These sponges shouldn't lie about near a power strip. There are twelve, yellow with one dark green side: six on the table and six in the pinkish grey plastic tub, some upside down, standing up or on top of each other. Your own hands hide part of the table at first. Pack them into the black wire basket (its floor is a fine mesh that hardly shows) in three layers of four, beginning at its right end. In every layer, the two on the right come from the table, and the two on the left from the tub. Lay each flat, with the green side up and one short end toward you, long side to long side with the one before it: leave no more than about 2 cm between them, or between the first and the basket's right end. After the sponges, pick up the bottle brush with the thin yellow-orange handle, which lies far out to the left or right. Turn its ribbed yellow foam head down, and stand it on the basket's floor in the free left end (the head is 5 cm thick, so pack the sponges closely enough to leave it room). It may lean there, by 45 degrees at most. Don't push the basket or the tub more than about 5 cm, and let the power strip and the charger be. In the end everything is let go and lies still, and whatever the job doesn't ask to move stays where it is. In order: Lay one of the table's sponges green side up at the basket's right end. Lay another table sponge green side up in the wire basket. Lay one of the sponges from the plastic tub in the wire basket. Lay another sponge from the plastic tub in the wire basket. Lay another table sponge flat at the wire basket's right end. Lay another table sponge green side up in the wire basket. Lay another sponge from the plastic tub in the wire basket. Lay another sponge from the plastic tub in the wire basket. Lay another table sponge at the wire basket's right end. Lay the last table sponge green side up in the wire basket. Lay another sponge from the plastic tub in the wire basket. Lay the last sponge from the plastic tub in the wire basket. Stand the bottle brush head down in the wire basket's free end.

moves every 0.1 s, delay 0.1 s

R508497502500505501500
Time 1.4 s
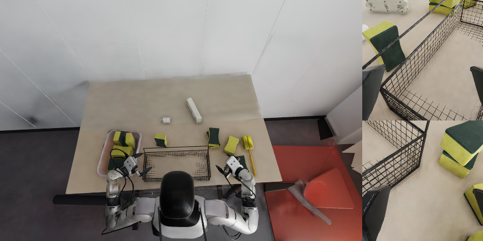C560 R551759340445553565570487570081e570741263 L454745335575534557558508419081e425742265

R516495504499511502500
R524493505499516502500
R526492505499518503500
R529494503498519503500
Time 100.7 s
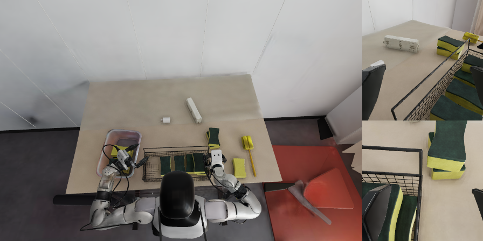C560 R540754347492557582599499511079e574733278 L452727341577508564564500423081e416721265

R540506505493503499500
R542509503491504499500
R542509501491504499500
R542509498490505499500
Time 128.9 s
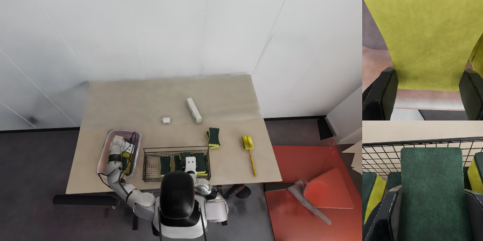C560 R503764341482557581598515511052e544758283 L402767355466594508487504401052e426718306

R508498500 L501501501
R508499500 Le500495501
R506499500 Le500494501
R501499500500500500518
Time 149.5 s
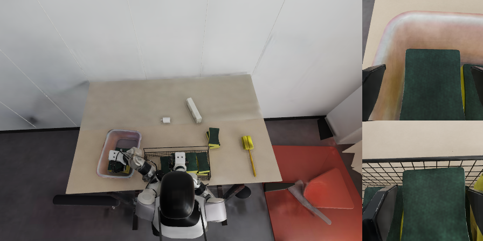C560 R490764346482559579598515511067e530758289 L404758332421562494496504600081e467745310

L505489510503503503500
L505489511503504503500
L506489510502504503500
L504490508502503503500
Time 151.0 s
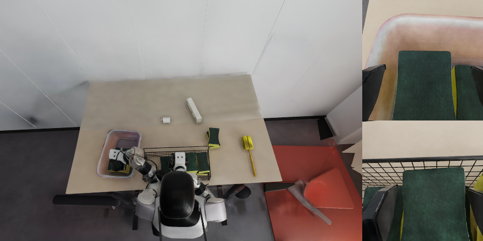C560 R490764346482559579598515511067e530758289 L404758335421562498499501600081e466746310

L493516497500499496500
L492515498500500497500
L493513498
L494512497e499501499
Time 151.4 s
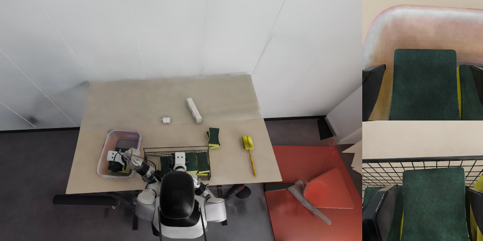C560 R490764346482559579598515511067e530758289 L402762335423564499499501600081e465746310

L494510497499499499500e499500500
L495508495498498499500
L496508498
L495508497500498501500
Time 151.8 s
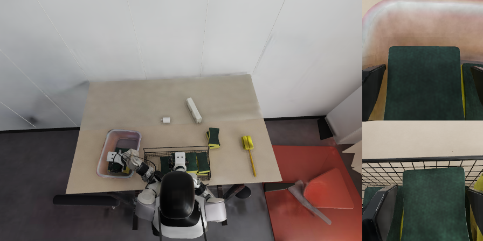C560 R490764346482559579598515511067e530758289 L401765335425566499500501600081e465747309

L495506496500499501460
L496503496499499501460
L498501497499499501474
L498501497499499501486
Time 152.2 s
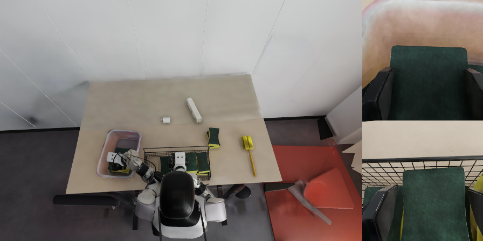C560 R490764346482559579598515511067e530758289 L401766335424565499499500600056e465747309

L498501497499499500486
L499502497499500500486
L499502497
L498501498
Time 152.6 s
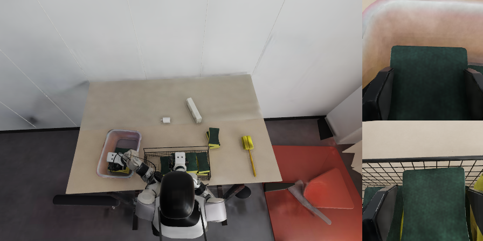C560 R490764346482559579598515511067e530758289 L400767335424565499499501600056e464747309

hold
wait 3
R501493499502499501505 L500493499500499501490
R501486499504499501505 L501486500500500502490
R504477498508497501505 L498476502500502506490
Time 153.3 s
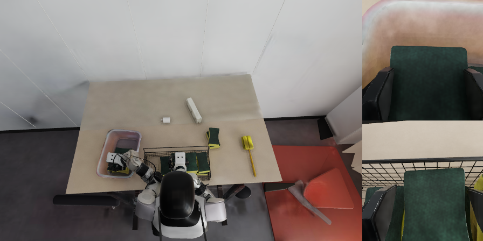C560 R490763346482558579598515512070e531758289 L400766334424564498499501600056e464747309

R507471499511496502500 L495468506501505510490
R517468500513495503500 L493472509501509513490
R524468501513495504500e521500496 L493479511501512514490
R521475500510496503500e517501495 L495487510501510511490
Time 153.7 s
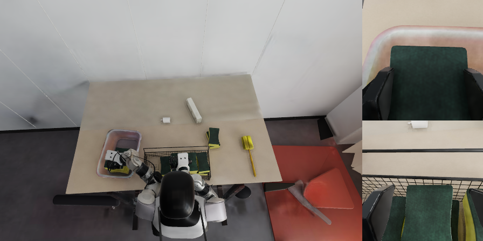C560 R495751346475544586597515520074e536757290 L398758336416554505507502600056e462748308

R524478504509498502507 L496489510502510509490
R529480509508500500507 L496490510503510509490
R532480511508502500500 L496491509502511510490
R531485517505503499500 L498491510503512510490
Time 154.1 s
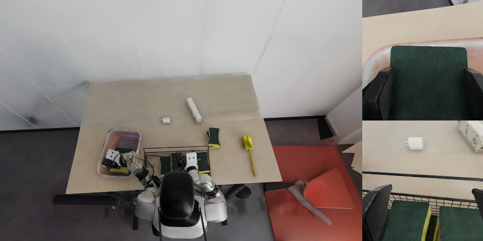C560 R502745347473536589596514524079e542756290 L396755337412545514517503598055e460751304

R533489524503505499500 L499491510503512510490
R534493527501506498500 L500491510504512509490
R535499529498507498500 L500491509504512509490
R536502529496508498500 L500492508504513509490
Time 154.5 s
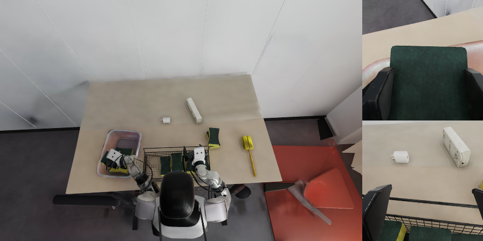C560 R512740354477532592597511521080e549753293 L395754340410535527531505595055e458755298

R536504529495508498500 L501492507504513508490
R537506529494508498500 L502492506505513508490
R538507529493508498500 L503491505506513508490
R537508527493509498500 L502491504506513507490
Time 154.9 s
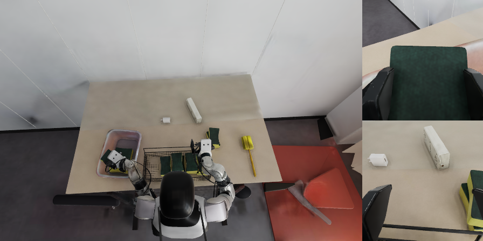C560 R524742365485539591599509513080e554748297 L396753343414525545547506588055e454758289

R538510526492509498500 L503491503506514507490
R539511526491510497500 L504491501506514507490
R537509524492509497500 L504491500506512506490
R535514523491509498500 L506490499507514505490
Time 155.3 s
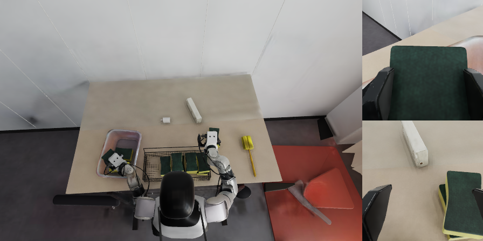C560 R534746374493548587600506504080e556743301 L398752344422516560562506578055e452760280

R535518523489510497500 L507490497508517505490
R526514517492508498500 L505491496506512504490
R520517515492508498500 L506488495507513503490
R517520516491508498500 L508488492507516503490
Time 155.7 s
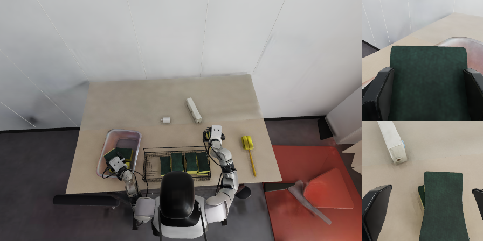C560 R541753379501558581600503496080e556739305 L402751344435510576576504565055e450759270

R513513513493506498500 L512488488508519502490
R510507505496504499500 L515485488508520500490
R506500502 L518483487507520498490
R505496502 L519483487505520496490
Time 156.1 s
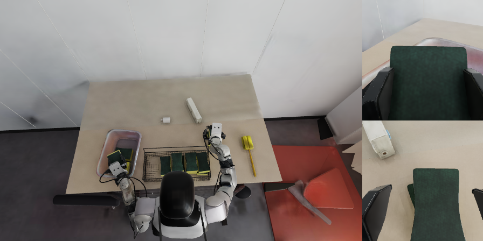C560 R543757382505564577600501492080e554738307 L409750341458507590591499542055e449758261

R505496502 L522481487504519494490
R505495502 L524482488501518493490
R505496502 L529484490498518492490
R504496501 L531485492496518491490
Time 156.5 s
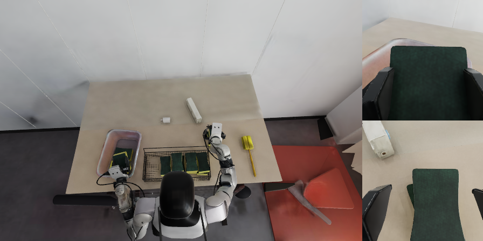C560 R543757382506564577600501492080e554738308 L418746339479507598597491521056e446755256

R503497501 L535489494493516491490
R501498500 L536492495491514491490
L525496496493509494490
L525500499493508495490e485492502
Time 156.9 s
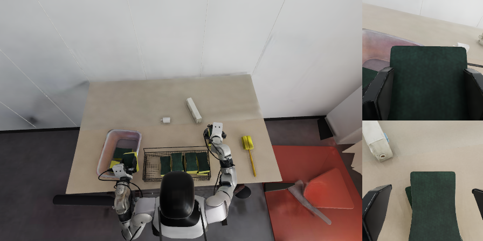C560 R544756383506563577600501491080e554737308 L432742339502516599598480501056e441752256

L527503502491508496490e483492507
L528502503492508496490
L529507503491506496490
L530512505490505498490
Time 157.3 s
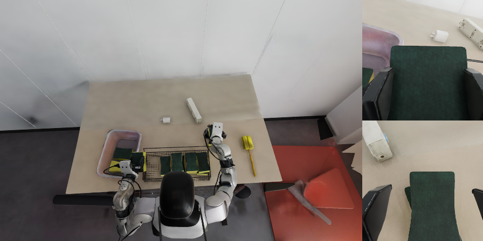C560 R544756383506563577600501491080e554737308 L443743340514525596597475492056e435751260

L526511505491504499490
L526512505491502501490
L525513505492499502490
L519509504494499502490
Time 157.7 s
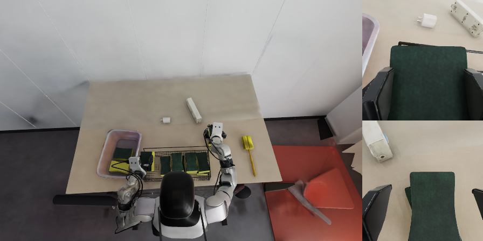C560 R544756383506563578600501491080e554737308 L454747343519535591596475489056e434751268

L516507503495497502490e500500515
L513505504497496503490
L514504505498496503490
L508502504499496502490
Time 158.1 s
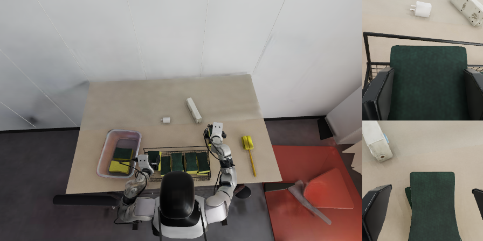C560 R544756383506563578600501491080e554737308 L463750344518542589597478491056e434752275

L505501503499496502490
L503500502500496501490
L504500502500496501490
L503499502501496501490
